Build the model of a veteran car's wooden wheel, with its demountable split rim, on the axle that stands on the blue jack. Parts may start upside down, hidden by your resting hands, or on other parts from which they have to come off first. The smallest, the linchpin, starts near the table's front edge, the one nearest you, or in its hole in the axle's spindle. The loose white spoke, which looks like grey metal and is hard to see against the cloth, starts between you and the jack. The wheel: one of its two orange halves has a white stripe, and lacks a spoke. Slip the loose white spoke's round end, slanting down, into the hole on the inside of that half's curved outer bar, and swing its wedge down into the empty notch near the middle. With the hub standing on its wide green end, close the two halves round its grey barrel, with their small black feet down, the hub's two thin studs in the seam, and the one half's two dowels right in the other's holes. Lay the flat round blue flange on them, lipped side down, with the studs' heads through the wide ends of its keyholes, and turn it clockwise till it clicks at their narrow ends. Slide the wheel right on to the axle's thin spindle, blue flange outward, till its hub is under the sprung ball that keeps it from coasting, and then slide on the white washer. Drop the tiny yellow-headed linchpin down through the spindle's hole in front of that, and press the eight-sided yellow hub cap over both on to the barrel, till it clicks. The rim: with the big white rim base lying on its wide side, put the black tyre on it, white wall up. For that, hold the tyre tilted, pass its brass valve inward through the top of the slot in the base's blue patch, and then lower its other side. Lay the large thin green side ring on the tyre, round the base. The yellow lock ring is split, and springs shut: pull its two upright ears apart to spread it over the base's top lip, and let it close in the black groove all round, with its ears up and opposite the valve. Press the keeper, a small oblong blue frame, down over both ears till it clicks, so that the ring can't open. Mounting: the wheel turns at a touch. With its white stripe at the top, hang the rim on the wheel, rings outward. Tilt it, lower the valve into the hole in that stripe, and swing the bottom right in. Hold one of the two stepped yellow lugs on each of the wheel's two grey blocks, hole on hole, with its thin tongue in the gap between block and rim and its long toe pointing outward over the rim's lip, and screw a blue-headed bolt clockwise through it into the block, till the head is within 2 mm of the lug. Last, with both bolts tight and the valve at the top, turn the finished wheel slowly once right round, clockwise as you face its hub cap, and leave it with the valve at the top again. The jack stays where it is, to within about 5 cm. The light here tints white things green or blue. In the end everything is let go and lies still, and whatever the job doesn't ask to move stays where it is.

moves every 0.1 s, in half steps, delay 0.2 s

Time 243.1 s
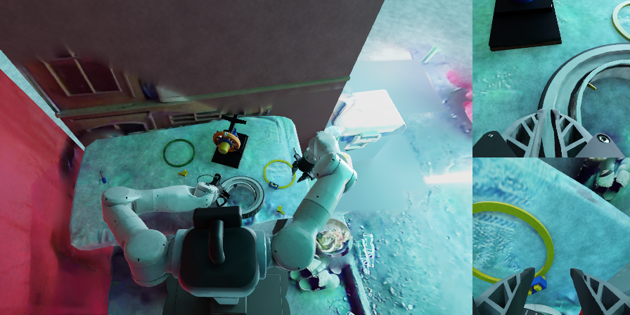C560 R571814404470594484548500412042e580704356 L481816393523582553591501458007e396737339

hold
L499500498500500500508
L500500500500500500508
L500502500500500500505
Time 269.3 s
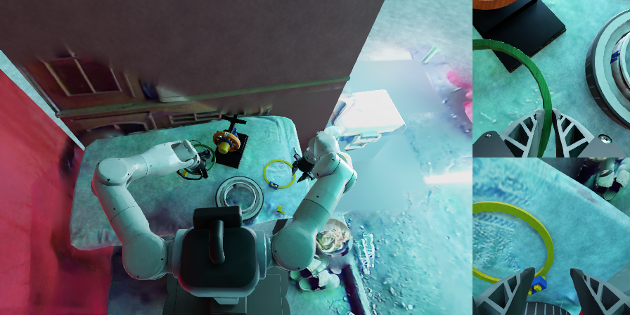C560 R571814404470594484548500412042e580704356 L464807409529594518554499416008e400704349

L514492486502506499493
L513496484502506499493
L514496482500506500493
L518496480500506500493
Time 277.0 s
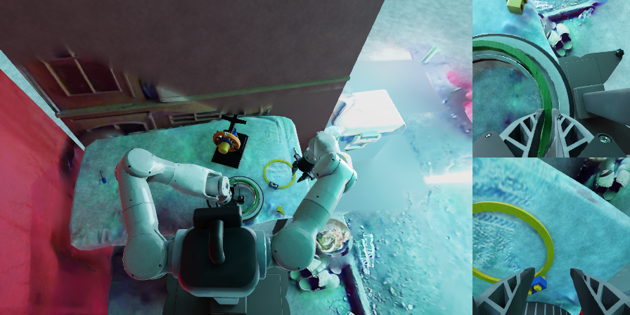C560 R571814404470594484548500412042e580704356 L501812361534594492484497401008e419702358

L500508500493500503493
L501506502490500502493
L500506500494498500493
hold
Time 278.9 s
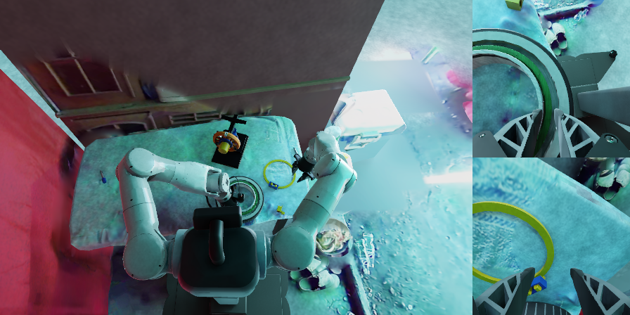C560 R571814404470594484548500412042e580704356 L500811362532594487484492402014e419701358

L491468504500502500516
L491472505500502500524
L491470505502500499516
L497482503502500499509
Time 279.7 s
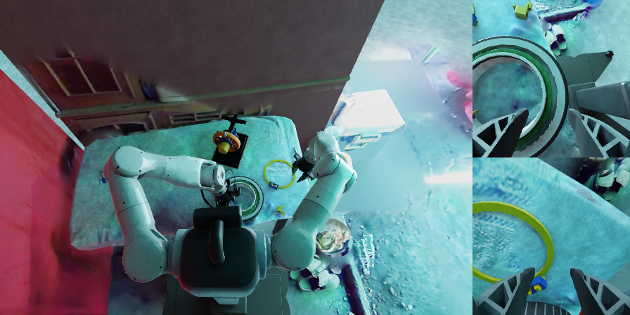C560 R571814404470594484548500412042e580705356 L496800363532594487484492402044e414693355

R492526495500500500482
R484544491500500500482
R483548489498500501491
R490532495
R490526495
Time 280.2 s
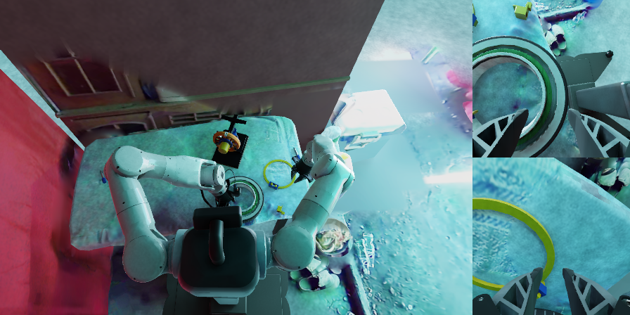C560 R570818403470594484548500412025e579707356 L496800363532594487484492402044e414693355

R490524497
R492522497
R495518498
R497514499
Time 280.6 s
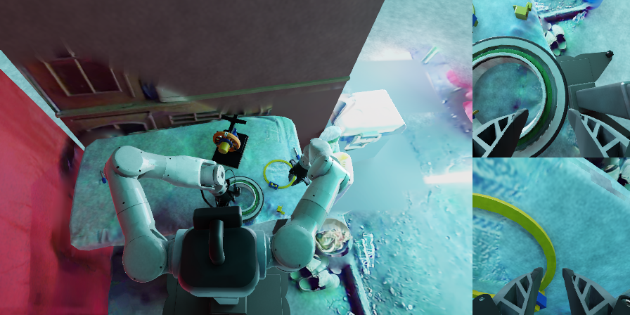C560 R567825402470594483548500412024e577711358 L496800363532594487484492402044e414693355

R498508501
R498508501
R496510500e507510495
R495512498e507512495
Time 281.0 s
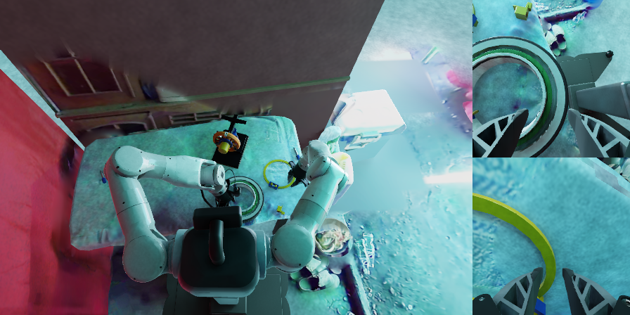C560 R567827401470594483548500412024e577712358 L496800363532594487484492402044e414693355

R495510498
R500506500
hold
R499500503500500500476
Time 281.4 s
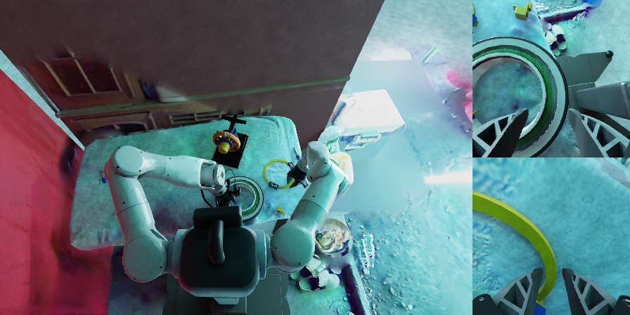C560 R566829401470594483548500412024e577714357 L496800363532594487484492402044e414693355

R498500501500500500476
R498500501500500500490
R498500501500500500491
R500500500500500500491
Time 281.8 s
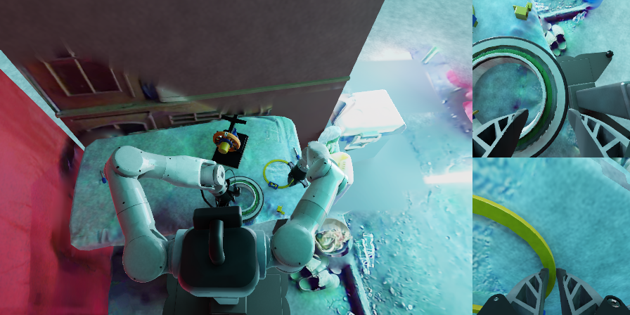C560 R566829401470594483548500412011e577715357 L496800363532594487484492402044e414693355

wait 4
L511502507500492500506
L520504514499484498506
L522508513499482498500
L522510513502482499500
L516506509502488499500
L516506509499488498507
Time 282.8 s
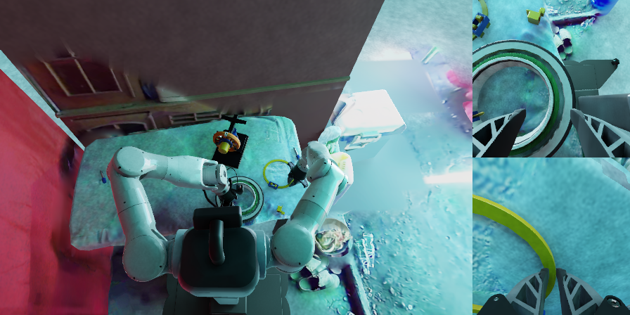C560 R566829401470594483548500412011e577715357 L500801366535593491494493400050e415696356

L520508514499482498507
L522510513500482500500
L522508513500482500500
L514506510499488498500
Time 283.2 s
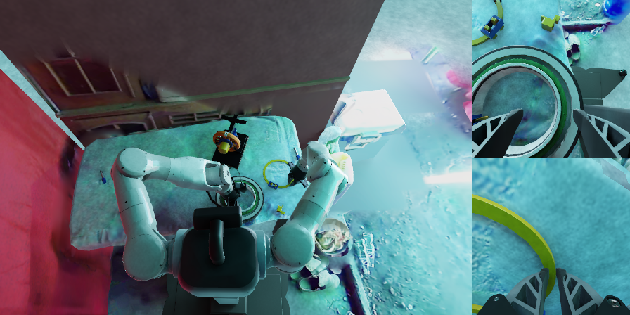C560 R566829401470594483548500412011e577715357 L504801368537593495503493400056e416699357

L514506510501488497506
L520508514502482499506
L523508510500482500500
L522508513500482500500
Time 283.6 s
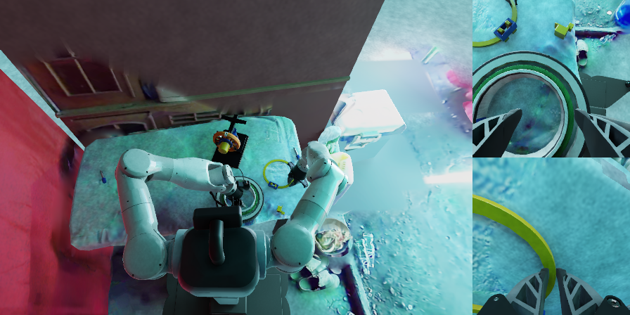C560 R566829401470594483548500412011e577715357 L508802371538592500514494401059e417703358

L514508510500488500500
L514508510500488500506
L518508513502484499506
L522508513501482497500
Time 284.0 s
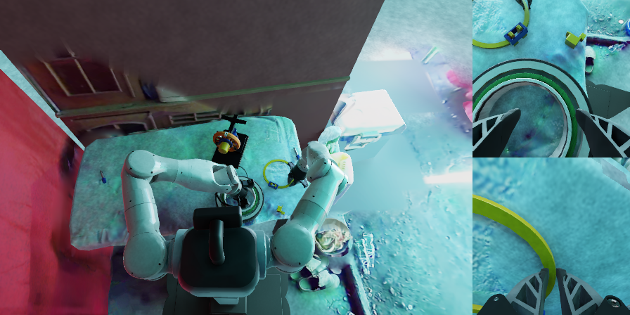C560 R566829401470594483548500412011e577715357 L513804373538592505525495403062e420706359

L524508512499482498500e521510505
L516506509500488500500e519504504
L513506512502488499507
L516508515502482499507
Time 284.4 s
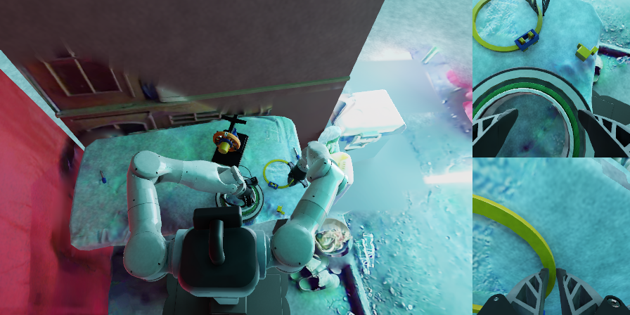C560 R566829401470594483548500412011e577715357 L518805376539592511537495407067e424710360

L524510512502482499500
L524508512502482499500
L514506510500488500500
L514506510499488498505
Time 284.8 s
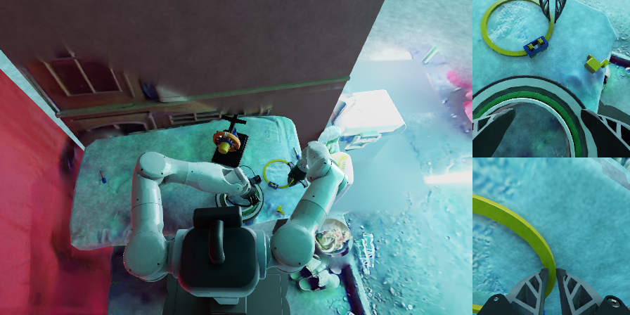C560 R566829401470594483548500412011e577715357 L522806380537591517548497412073e428712361

L518508514500482500505
L522510513500482500500
L523508515502482499500
L512508510502488499500
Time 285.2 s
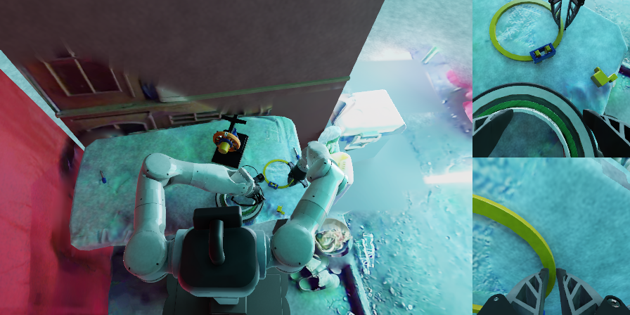C560 R566829401470594483548500412011e577715357 L526807382536591522557497418078e433715361

L515508507500488500500
L518508513500482500500
L524508512502482499500
L521510516502482499500
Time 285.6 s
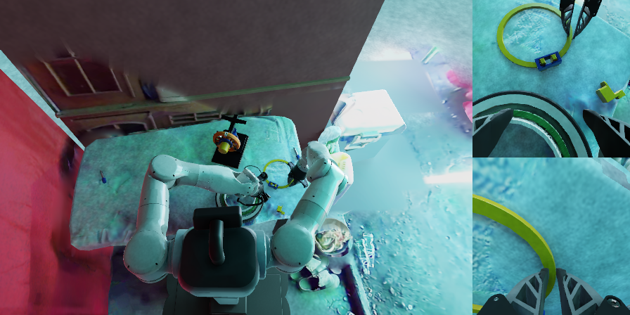C560 R566829401470594483548500412011e577715357 L529808385534590526564498423078e437717361

L514508510500488500500
L512506510500488500500
L515506511500486500500
L516508509500486500500
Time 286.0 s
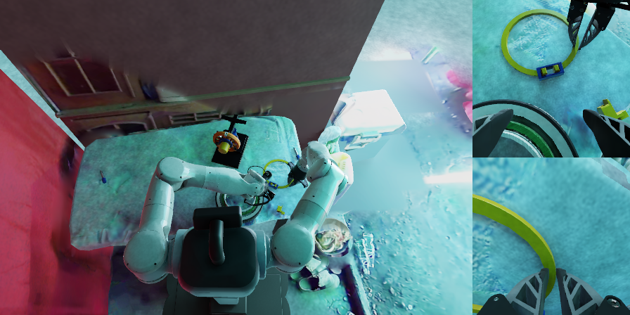C560 R566829401470594483548500412011e577715357 L534809388531590531573498432078e443721361

L512508510503486501500
L511508507500488500500
L510506505500490500500
L507504506500492500500
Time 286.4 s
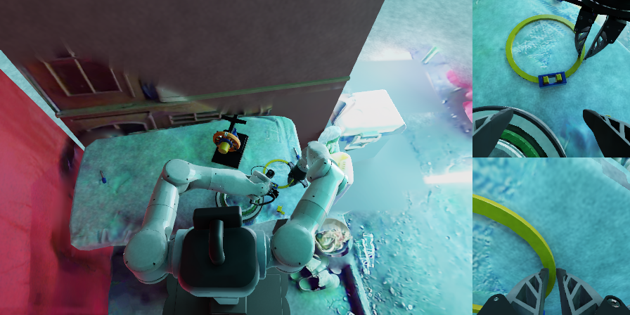C560 R566829401470594483548500412011e577715357 L537810390528589535579499439078e448723360

L508506503500494500500
L505506507501492502500
L506506504498492501500
L506506504500492500500
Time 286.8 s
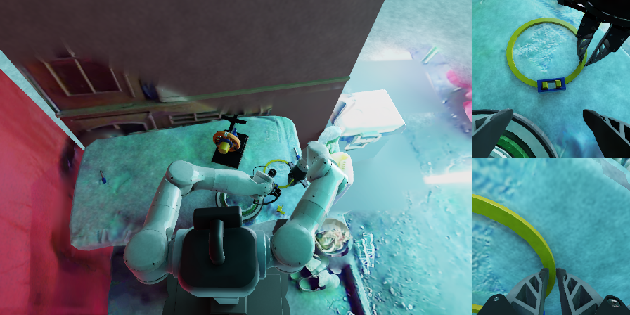C560 R566829401470594483548500412011e577715357 L539810391527589538582499443078e451724359

L504506505500494500500
L506506500498496501500
L503504503498494501500
L504504500500494500500
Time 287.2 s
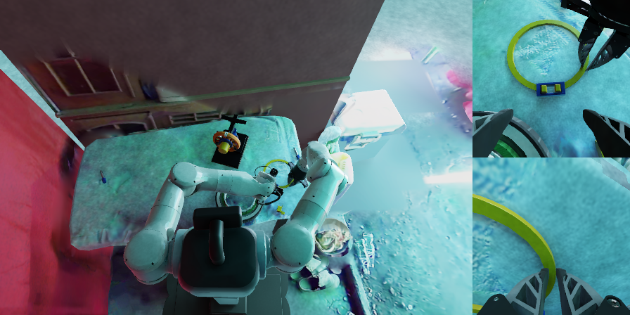C560 R566829401470594483548500412011e577715357 L541810392525589539585499447078e453725358

L503504503e506518493
L504506500501496502500e506520493
L503506501499494503500
L505504502500494500500
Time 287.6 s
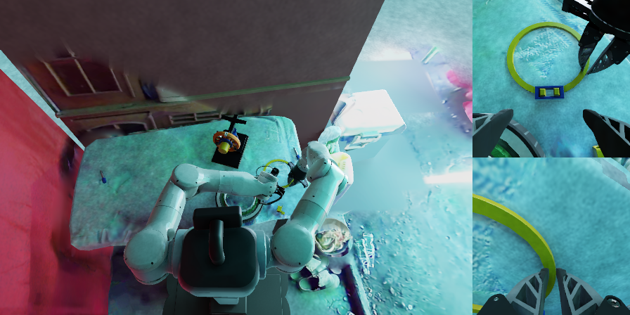C560 R566829401470594483548500412011e577715357 L542811393524588540587499450078e455727357

L503504503
L503506501498494501500
L503506503
L501504502
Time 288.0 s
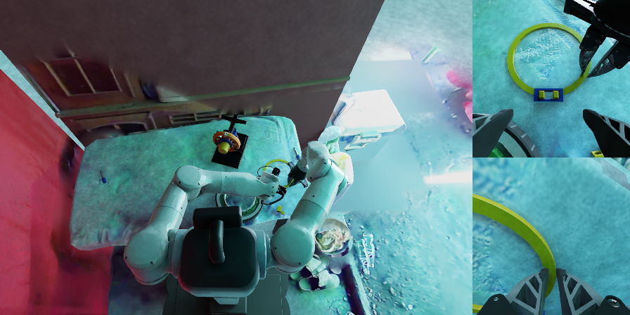C560 R566829401470594483548500412011e577715357 L544811394522588541588500453078e457729357

L497504499
L499504496
L499504496
L497504497
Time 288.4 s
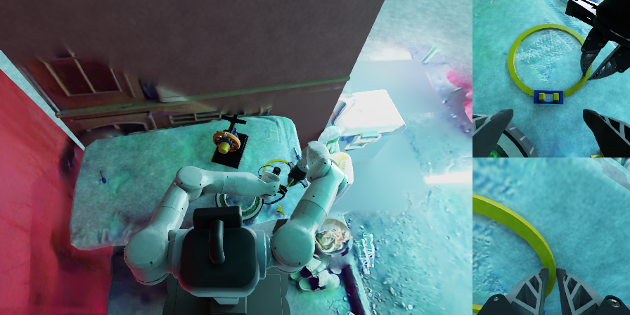C560 R566829401470594483548500412011e577715357 L544811394522588542589500454078e458729356

hold
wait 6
L502510506502500499488
L504522511502500499488
L507524512501500502493
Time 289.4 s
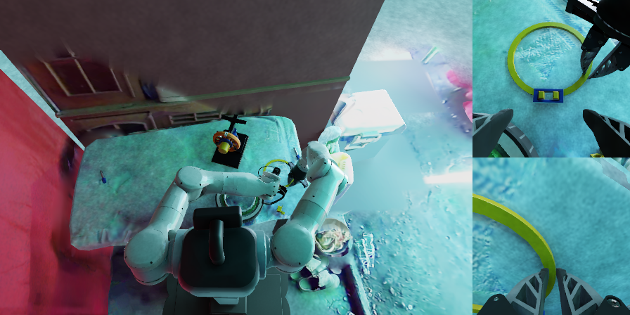C560 R566829401470594483548500412011e577715357 L544812394521589541589500454078e458729356

L508520510
L506518511
L504518511e505520492
L505516509e505522490
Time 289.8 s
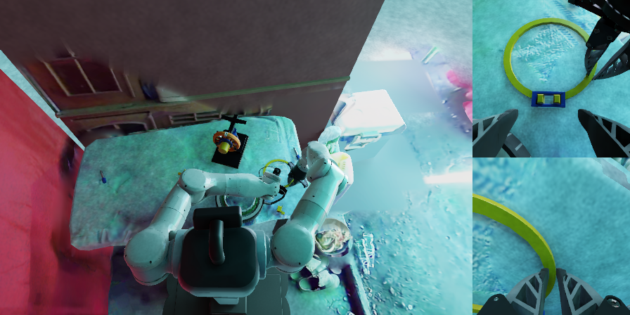C560 R566829401470594483548500412011e577715357 L545816396521589541589500455067e461731355

L506514504
L507510506
L507510506
L506510504
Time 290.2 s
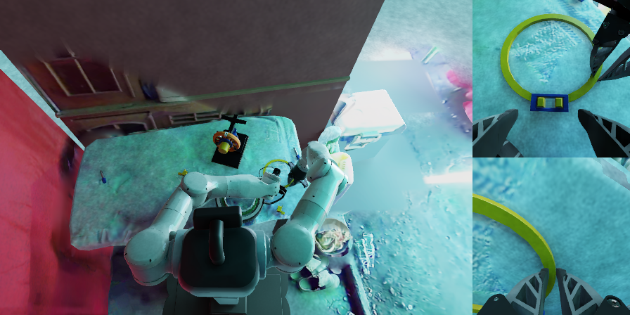C560 R566829401470594483548500412011e577715357 L545820398521589541589500455067e462735353

L504508505
L505508507
L506508504
L505506502e502516493
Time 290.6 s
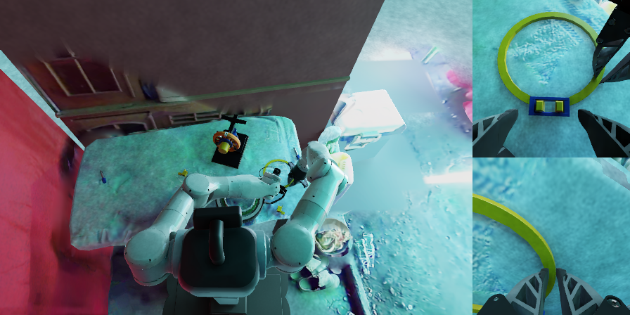C560 R566829401470594483548500412011e577715357 L546822399521589541589500455067e464736352

L503504503e499516492
L503506503
L501506508
L503504503
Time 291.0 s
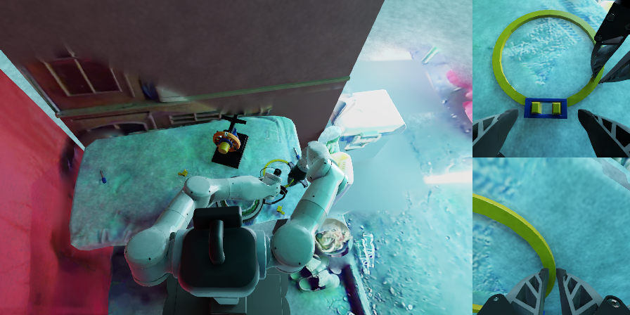C560 R566829401470594483548500412011e577715357 L546824399521589541589500454067e465738350

L505504502
L505504502
L503506503
L503506503
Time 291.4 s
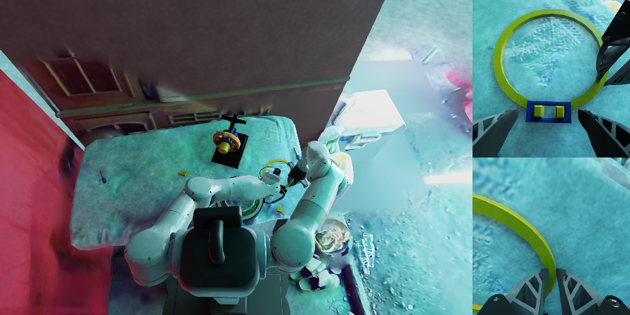C560 R566829401470594483548500412011e577715357 L546825400521589541589500455067e465739350

L506506504e502514493
L505504502e501514491
L504502499
L503498501
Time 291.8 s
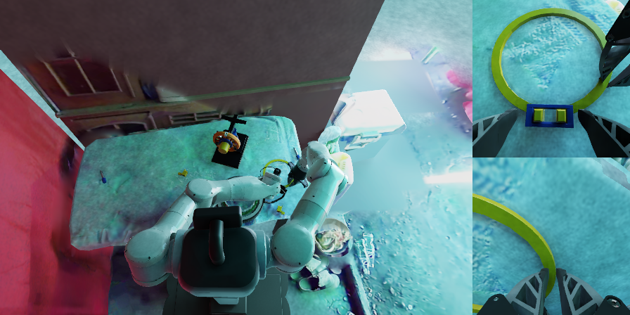C560 R566829401470594483548500412011e577715357 L547826401520589542589501454067e466740349

L503498501502500499467
L503498501502500499467
L503498501500500500481
L501500502500500500487
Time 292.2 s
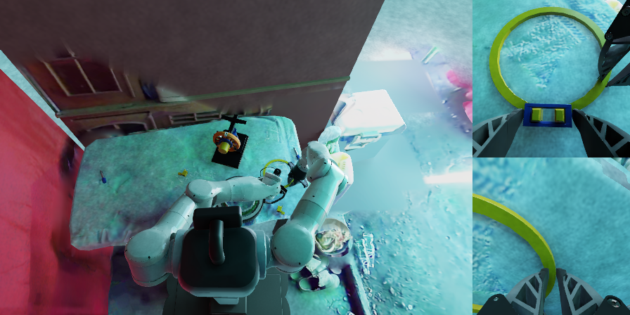C560 R566829401470594483548500412011e577715357 L547826401521589542589501454051e466741348

L502500499499500498487
L502498499499500498487
hold
hold
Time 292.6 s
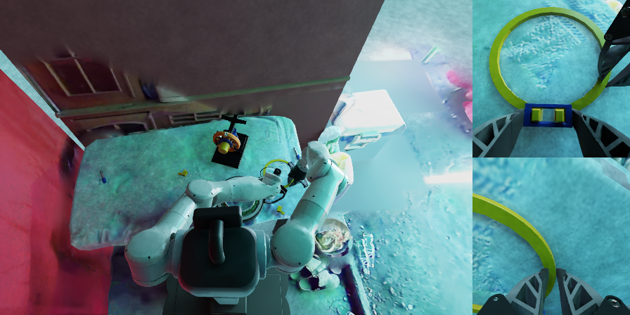C560 R566829401470594483548500412011e577715357 L547826401521589542589500455047e466741348

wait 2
L500494500
L500490500
L500488500
L501486502
L500486500
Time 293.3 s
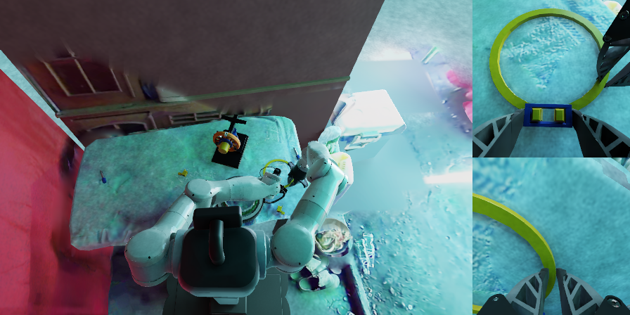C560 R566829401470594483548500412011e577715357 L547825401521589541589500455047e466740349

L500486500
L500488500
L500488500
L500484500
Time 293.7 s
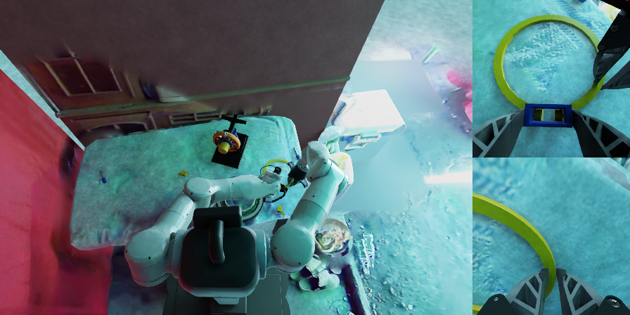C560 R566829402470594483548500412011e577715357 L547823401521588542589500455047e465739350

L496482501e492506501
L494482502e491506499
L497486499
L497494499
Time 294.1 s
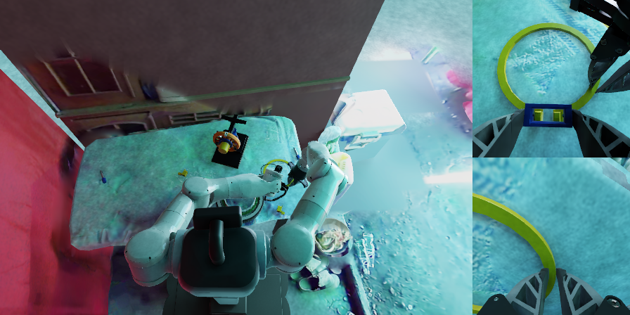C560 R566829402470594483548500412011e577715357 L548819401522588542589500454047e464739350

L494498502
L494502502
L496502501
L496502501
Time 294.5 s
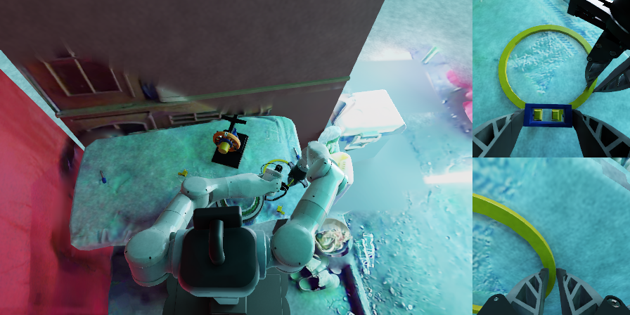C560 R566829401470594483548500412011e577715357 L548817401522588541589499454047e463739350

L496500501
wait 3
L479478495
L462458489
L459446488
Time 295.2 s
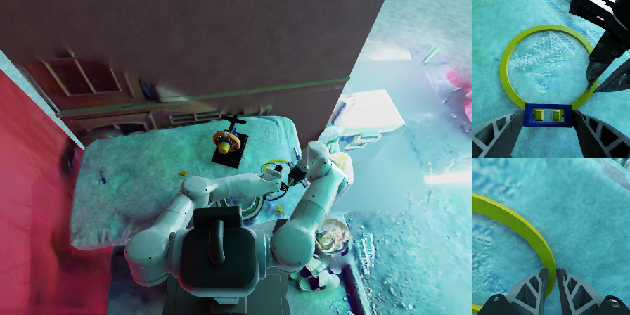C560 R566829401470594483548500412011e577715357 L546817400521589541589500455047e462739351

L463444482
L461444483
L461446483
L481468490
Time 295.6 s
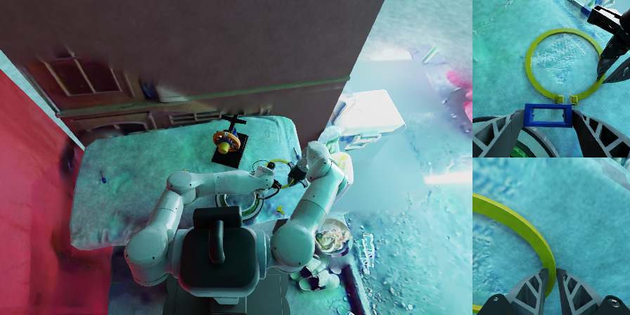C560 R566829401470594483548500412011e577715357 L538808399520589541589501455047e451737355

L499488496
hold
hold
L501498502502500499490e498498501
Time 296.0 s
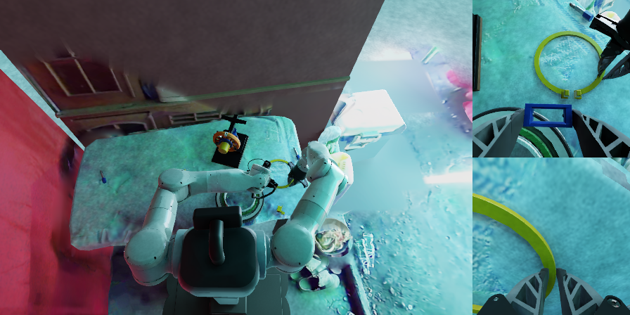C560 R566829401470594483548500412011e577715357 L533801397521589541589500454047e444735356

L502496512507500497490e496496501
L503492525513502495490e493490505
L502488538517504494490e488484507
L503482548520506490490e484478508
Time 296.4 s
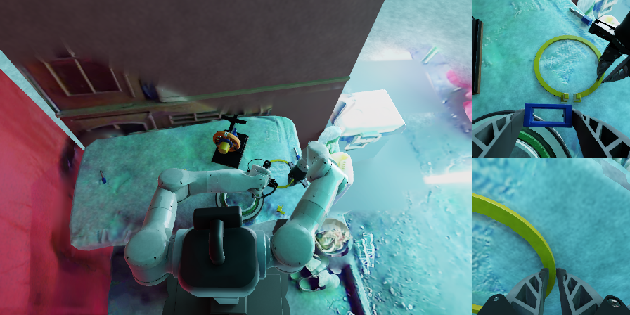C560 R566829401470594483548500412011e577715357 L533801398523587544589500454047e443734357

L504474556525510488490e480474510
L506466562532514488490e478468510
L510460560534518487490e476464511
L511452558536524487490e474460510
